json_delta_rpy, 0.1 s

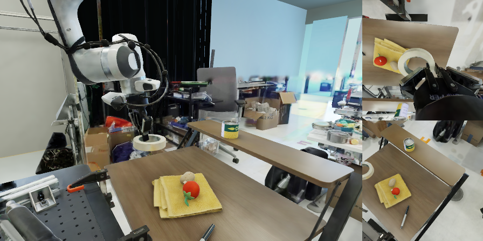R 518 264 144, 14 0 -99, -6 100 -1, 21. Camera 255 -410 391, 52 82 -25, 85 -53 0

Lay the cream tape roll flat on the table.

{"arm": {"position": {"x": -5.7, "y": 8.6, "z": -6.1}, "rotation": {"roll": 0.2, "pitch": 0.1, "yaw": 0.3}, "grip": 0.00}}
